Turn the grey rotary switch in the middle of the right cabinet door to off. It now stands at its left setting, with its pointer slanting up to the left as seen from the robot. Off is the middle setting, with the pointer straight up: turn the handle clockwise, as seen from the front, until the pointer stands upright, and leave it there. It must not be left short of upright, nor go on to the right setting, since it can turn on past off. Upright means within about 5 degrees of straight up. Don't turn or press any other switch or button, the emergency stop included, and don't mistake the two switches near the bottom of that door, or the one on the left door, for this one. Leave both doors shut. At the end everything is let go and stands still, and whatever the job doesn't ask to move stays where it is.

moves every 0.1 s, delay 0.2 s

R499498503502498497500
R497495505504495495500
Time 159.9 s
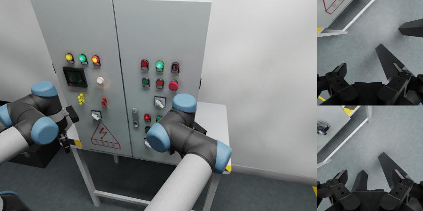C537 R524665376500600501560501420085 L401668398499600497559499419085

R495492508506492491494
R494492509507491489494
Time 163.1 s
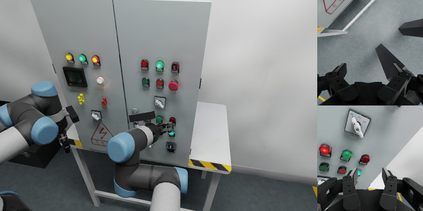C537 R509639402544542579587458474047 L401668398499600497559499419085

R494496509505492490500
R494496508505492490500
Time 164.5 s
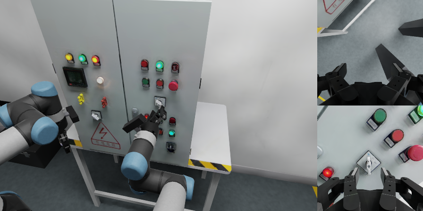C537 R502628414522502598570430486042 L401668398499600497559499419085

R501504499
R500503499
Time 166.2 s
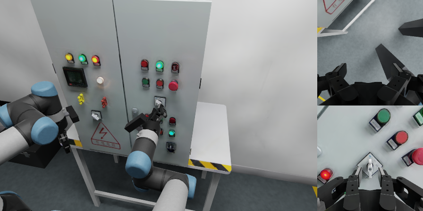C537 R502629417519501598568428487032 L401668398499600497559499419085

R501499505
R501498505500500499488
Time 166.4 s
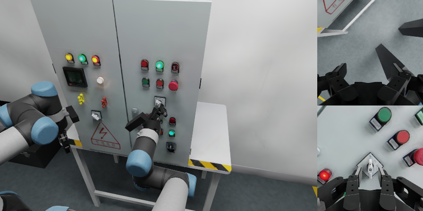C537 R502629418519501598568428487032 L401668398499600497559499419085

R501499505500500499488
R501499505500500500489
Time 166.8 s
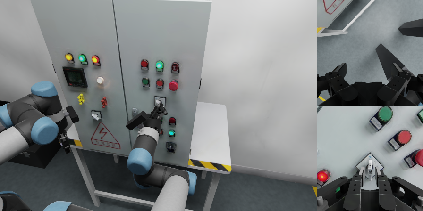C537 R503629420519501598568428487021 L401668398499600497559499419085

R500499504
R500499504
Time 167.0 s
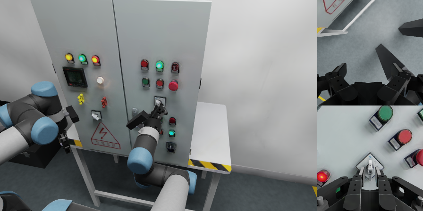C537 R503629421519501598568428487021 L401668398499600497559499419085

R500499504
R501498504
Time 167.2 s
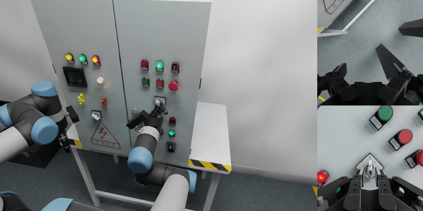C537 R503629421519501598568428487021 L401668398499600497559499419085

R501499503
R501499504
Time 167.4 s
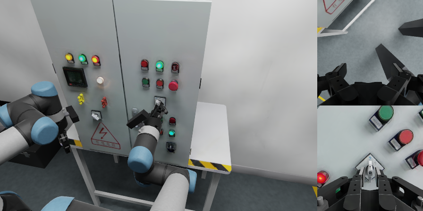C537 R503629422519501598568428487021 L401668398499600497559499419085

R500499503
R501499504
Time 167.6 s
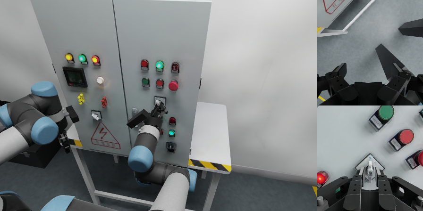C537 R503629422519501598568428487021 L401668398499600497559499419085

R500498503
R501499504
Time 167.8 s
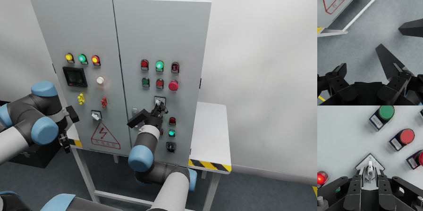C537 R503629423519501598568428487021 L401668398499600497559499419085

R500499503
R501499502
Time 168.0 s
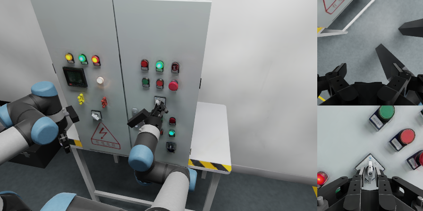C537 R504629423519501598568428487021 L401668398499600497559499419085

R500498501
R500498501
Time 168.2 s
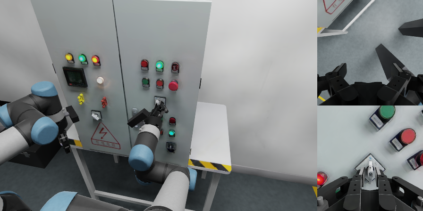C537 R504629423519501598568428487021 L401668398499600497559499419085

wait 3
R500499501501499500492
R500500501501499500492
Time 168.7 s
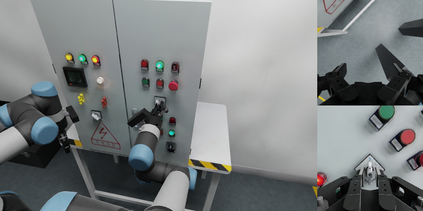C537 R504629424519501598568428487021 L401668398499600497559499419085

R500500500500500501492
hold
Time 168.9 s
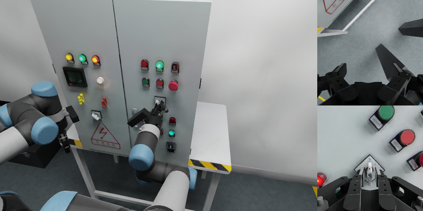C537 R504629424519500598568428487017 L401668398499600497559499419085

R501500499502501509500
R501500500504500516500
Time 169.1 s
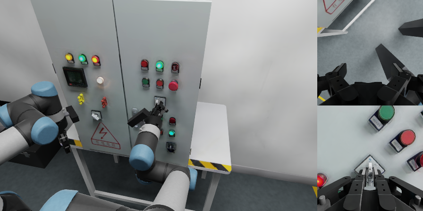C537 R503629424519500598569428487013 L401668398499600497559499419085

R501500500506500528500
R501500500507500535500
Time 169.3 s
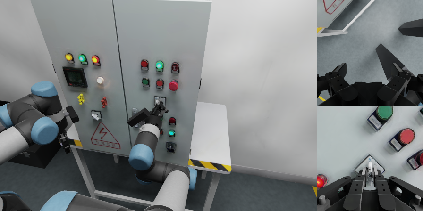C537 R503629424519500598573433486013 L401668398499600497559499419085

R501500499508500540500
R500500499508500540500
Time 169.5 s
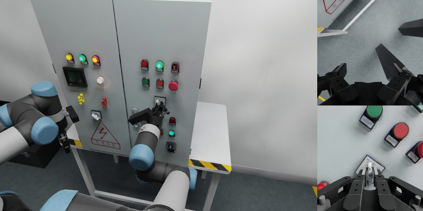C537 R503629424519500598584448484013 L401668398499600497559499419085

R500500499506500532500
R501500500505500525500
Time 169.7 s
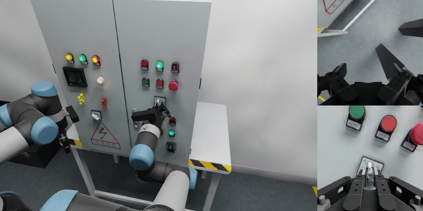C537 R503629424519500598594472482013 L401668398499600497559499419085

R500500500503500513500
R500500500501500505500
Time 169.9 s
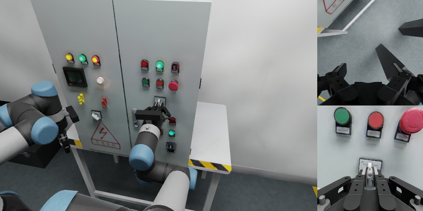C537 R504629424519500598598492481013 L401668398499600497559499419085

hold
hold
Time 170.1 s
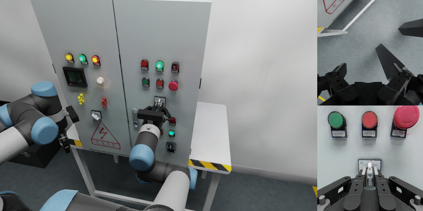C537 R504629424519500598598500481013 L401668398499600497559499419085

hold
hold
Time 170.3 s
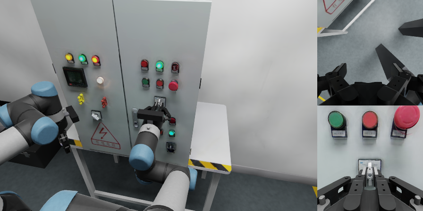C537 R504629424519500598598500481013 L401668398499600497559499419085

R500500500500500500515
R500500499500500500515
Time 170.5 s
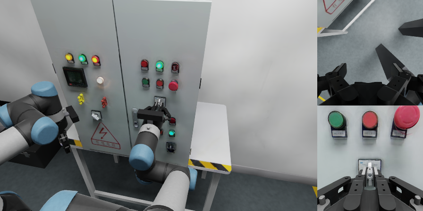C537 R504629424519500598598500481013 L401668398499600497559499419085

R500500497500500500532
R499500494500500500520
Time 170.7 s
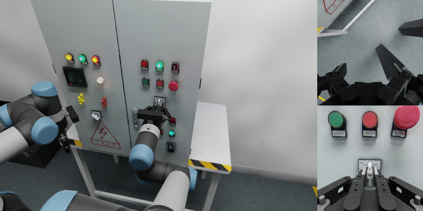C537 R504629424519500598598500481019 L401668398499600497559499419085

R498499489500500501534
R497497486500500501522
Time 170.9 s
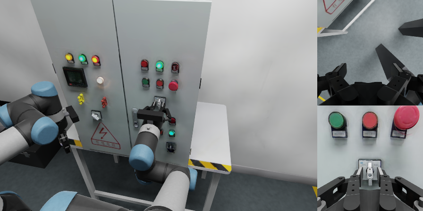C537 R503628423519500598598500481034 L401668398499600497559499419085

R498496485500500500517
R498494486500500500522
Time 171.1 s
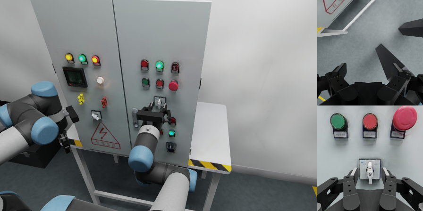C537 R503628421519500598598500481051 L401668398499600497559499419085

R498492487500500500517
R498491487500500500516
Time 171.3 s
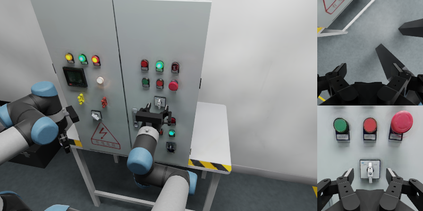C537 R502627419519500598598500481062 L401668398499600497559499419085

R498491487500501500505
R498491487
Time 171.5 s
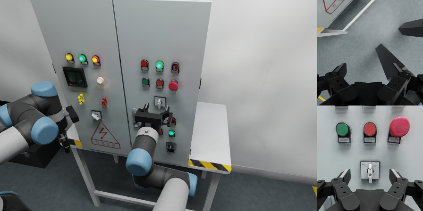C537 R502625416519500598598500481076 L401668398499600497559499419085

R498490488500500500507
R498489489500500500506
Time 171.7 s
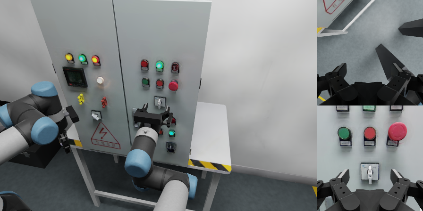C537 R502623414519500598598500481079 L401668398499600497559499419085

R499489490500500500506
R498489490
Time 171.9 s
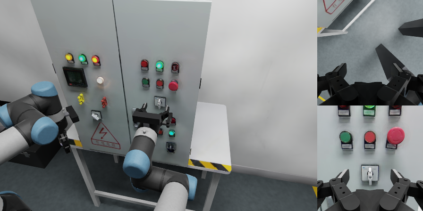C537 R501621412519500598598500481082 L401668398499600497559499419085

R499491493
R499495496
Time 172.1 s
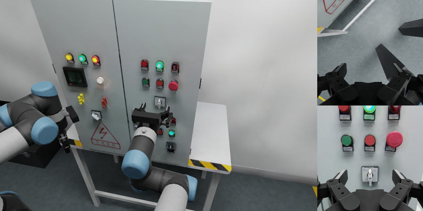C537 R501619410519500598598500481085 L401668398499600497559499419085

hold
hold
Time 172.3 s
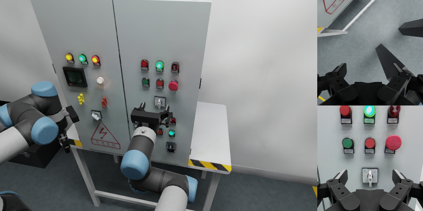C537 R501618409519500598598500481085 L401668398499600497559499419085

hold
hold
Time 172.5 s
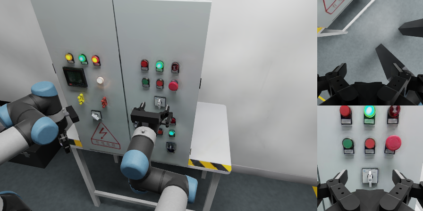C537 R501618409519500598598500481085 L401668398499600497559499419085

hold
hold
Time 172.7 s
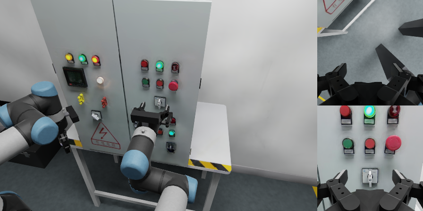C537 R501617409519500598598500481085 L401668398499600497559499419085

hold
hold
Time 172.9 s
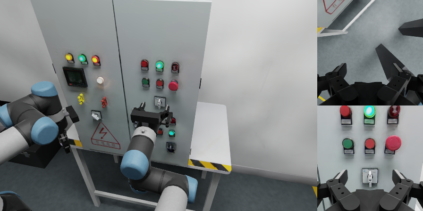C537 R501617409519500598598500481085 L401668398499600497559499419085

hold
hold
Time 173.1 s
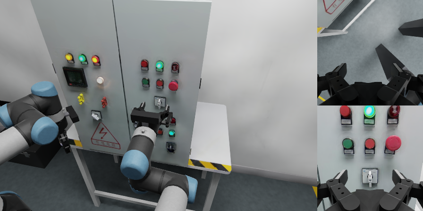C537 R501617409519500598598500481085 L401668398499600497559499419085

hold
hold
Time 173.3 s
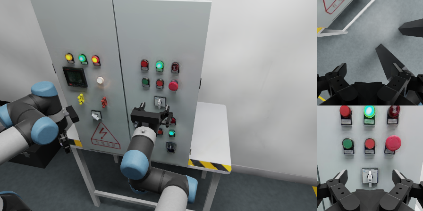C537 R501617409519500598598500481085 L401668398499600497559499419085

hold
hold
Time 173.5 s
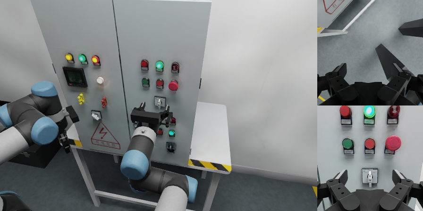C537 R501617409519500598598500481085 L401668398499600497559499419085

done
